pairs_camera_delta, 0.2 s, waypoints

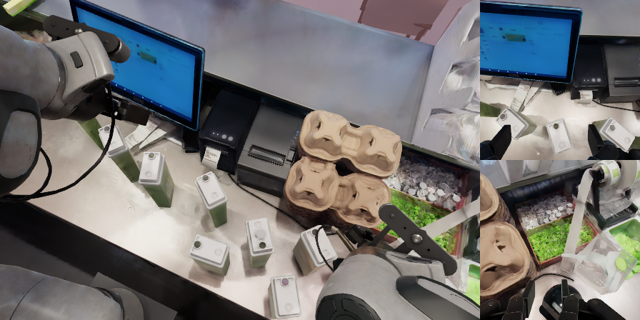R 275 167 632, 49 0 87, 64 68 -36, 35. L -214 -94 620, 18 1 98, 92 34 -17, 89. Camera 906, 0 -45 -89

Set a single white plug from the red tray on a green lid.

R: position x=+75 y=-4 z=+25 rotation rx=-0.1 ry=-0.8 rz=+0.6 grip=-1 | L: rotation rx=+0.0 ry=+0.0 rz=+0.0
